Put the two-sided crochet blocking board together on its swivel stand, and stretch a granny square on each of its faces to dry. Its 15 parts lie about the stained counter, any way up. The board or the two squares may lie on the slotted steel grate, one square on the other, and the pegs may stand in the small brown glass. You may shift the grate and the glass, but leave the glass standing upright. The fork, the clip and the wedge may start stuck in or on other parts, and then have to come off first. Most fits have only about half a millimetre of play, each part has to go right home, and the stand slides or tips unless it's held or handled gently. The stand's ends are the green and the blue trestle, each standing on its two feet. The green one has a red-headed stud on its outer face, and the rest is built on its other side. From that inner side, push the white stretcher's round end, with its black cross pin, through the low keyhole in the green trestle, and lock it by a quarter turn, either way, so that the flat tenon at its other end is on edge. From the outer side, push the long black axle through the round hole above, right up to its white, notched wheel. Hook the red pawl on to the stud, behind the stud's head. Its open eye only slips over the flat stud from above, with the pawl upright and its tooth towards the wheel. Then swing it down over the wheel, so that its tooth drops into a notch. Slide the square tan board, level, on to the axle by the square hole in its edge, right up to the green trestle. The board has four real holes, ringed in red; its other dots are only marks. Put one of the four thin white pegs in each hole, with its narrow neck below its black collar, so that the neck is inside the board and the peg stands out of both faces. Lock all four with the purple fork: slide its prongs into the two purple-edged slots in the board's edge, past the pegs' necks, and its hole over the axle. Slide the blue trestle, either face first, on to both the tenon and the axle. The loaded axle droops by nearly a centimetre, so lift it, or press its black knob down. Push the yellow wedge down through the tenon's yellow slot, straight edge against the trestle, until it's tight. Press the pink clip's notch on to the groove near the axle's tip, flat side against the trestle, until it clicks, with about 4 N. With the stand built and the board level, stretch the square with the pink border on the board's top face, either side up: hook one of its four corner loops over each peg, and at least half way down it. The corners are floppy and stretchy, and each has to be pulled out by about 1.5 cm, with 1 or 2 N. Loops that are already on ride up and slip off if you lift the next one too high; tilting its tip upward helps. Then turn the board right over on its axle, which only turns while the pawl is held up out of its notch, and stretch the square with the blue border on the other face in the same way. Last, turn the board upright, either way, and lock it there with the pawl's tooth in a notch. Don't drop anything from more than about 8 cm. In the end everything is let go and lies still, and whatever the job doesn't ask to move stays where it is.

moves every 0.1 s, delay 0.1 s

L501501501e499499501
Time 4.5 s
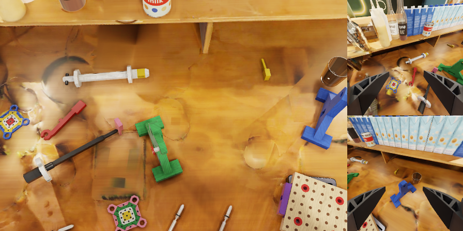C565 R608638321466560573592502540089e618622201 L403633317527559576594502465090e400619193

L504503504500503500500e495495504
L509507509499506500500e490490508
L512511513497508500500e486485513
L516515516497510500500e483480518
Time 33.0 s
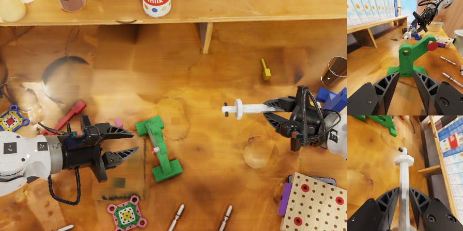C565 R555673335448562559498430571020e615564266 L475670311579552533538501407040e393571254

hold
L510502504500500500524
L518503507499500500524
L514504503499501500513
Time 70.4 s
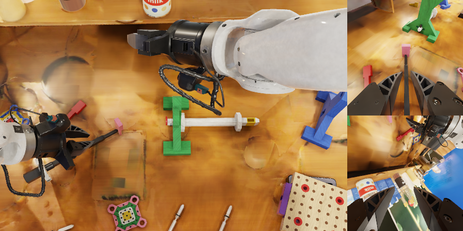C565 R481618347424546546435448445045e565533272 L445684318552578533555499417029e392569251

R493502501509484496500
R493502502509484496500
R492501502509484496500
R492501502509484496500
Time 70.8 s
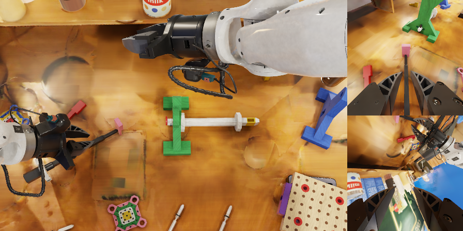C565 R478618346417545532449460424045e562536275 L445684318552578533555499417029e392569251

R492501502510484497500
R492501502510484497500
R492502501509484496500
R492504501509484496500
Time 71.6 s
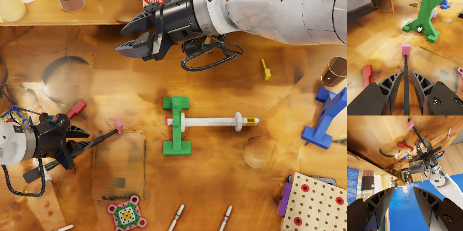C565 R472621345413550504487485402045e554544283 L445684318552578533555499417029e392569251

R497510498503493497500
R497511498502495497500
R497514498502495497500
R497516496502494497500
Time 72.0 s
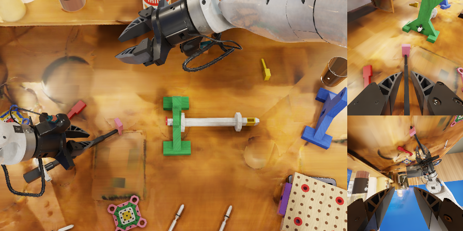C565 R471625344416553498496490401045e551547285 L445684318552578533555499417029e392569251

R498516496502494497500
R498515496502494497500
R498513497502495497500
R498512497501495497500
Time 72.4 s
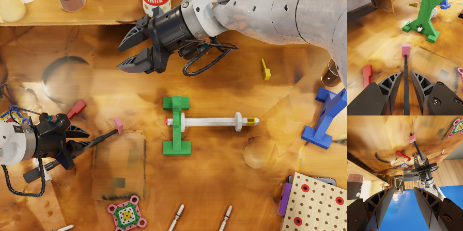C565 R470631342418557492504493400045e548550287 L445684318552578533555499417029e392569251

R498514497501495497500
R498516497502496497500
R498516496502495497500
R498515496501495497500
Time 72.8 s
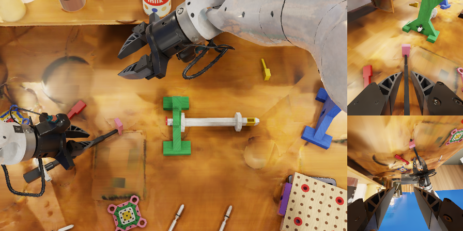C565 R470637341421561488511494401045e545553289 L445684318552578533555499417029e392569251

R498515496501495497500
R498515496501495497500
R498516496501495497500
R498516496502495497500
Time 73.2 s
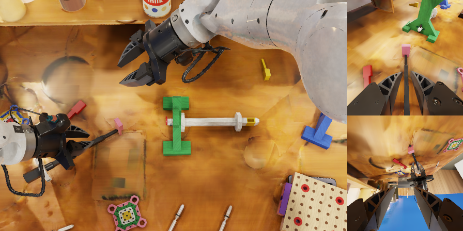C565 R469642340425564484517495402045e543557290 L445684318552578533555499417029e392569251

R498515495502495497500e500509504
R498515496501496497500e501509505
R496513496501496498500
R497514496501495498500
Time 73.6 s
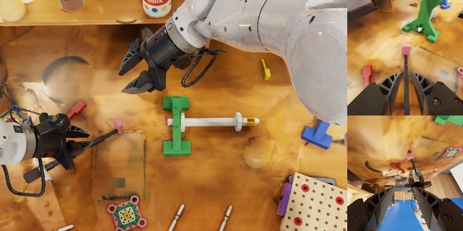C565 R469648338429568481523497403045e541560291 L445684318552578533555499417029e392569251

R498515495501495497500
R499516496502495497500
R498515496502495497500
R498516496501495497500
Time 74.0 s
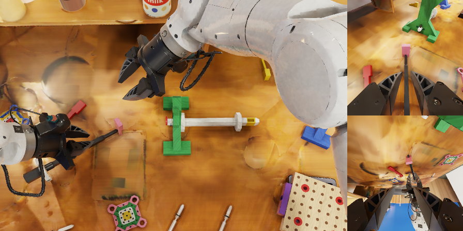C565 R468654337434571477530498405045e539564292 L445684318552578533555499417029e392569251

R498515496501495497500e501512505
R498515495501495497500e502511505
R495512496501496499500
R496512496501496498500
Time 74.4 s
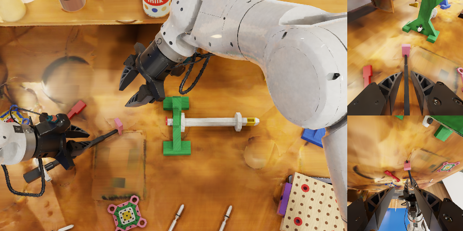C565 R468660335439575474536498407045e538568294 L445684318552578533555499417029e392569251

R497510497501497498500
R499509498501498498500
R499510497501497498500
R498510497501497498500e503509504
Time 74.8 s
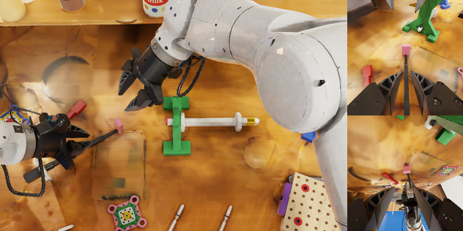C565 R468664334442577473540498408045e537571294 L445684318552578533555499417029e392569251

R498509497501497499500e505509504
R496505498500498501500
R497506498500498500500
R498506497500498499500
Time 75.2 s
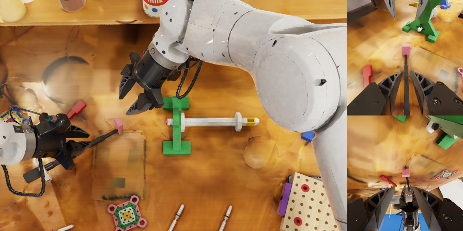C565 R468667333444578472543498410045e537574295 L445684318552578533555499417029e392569251

R498506497500498499500
R499506498501498499500
R499506498
R499505498500498499500e505507503
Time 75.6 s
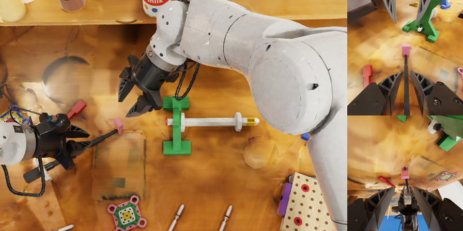C565 R467669333446579471545498411045e536575295 L445684318552578533555499417029e392569251

R499506498e505508504
R496503499500499500500
R498504498
R498505497501498499500
